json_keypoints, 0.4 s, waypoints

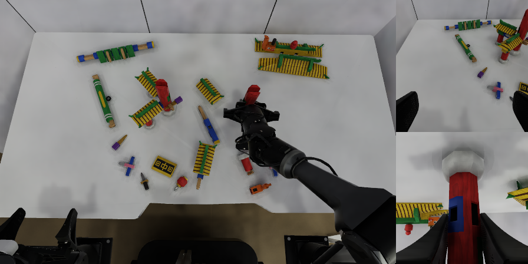R 410 -142 76, 72 -4 -69, 6 100 1, 30. L 111 307 214, 87 -2 -50, -1 -100 1, 100. Camera 121 4 750, 29 0 -96, 0 -100 0
{"right": {"points": [323.4, -137.3, 159.0, 408.1, -166.7, 75.5, 411.1, -116.9, 75.9]}, "left": {"points": [7.2, 308.9, 273.7, 110.4, 246.8, 214.6, 112.0, 366.6, 213.0]}}

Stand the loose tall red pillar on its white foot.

{"right": {"points": [323.9, -137.1, 156.7, 409.3, -151.8, 73.1, 410.5, -131.9, 73.2]}, "left": {"points": [7.3, 308.9, 273.8, 110.4, 246.7, 214.7, 112.0, 366.5, 213.0]}}
